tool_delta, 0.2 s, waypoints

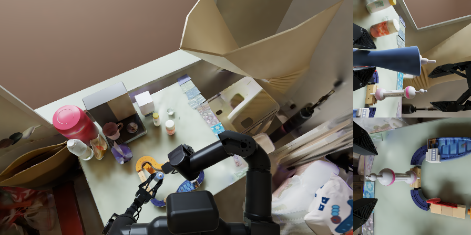R 83 1178 303, 32 93 19, -52 0 86, 71. L -114 1241 216, 56 24 80, 78 18 -60, 30. Camera 1450, -1 91 42, 100 1 0

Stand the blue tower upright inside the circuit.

R500500500500500500501 L486519513509498478470
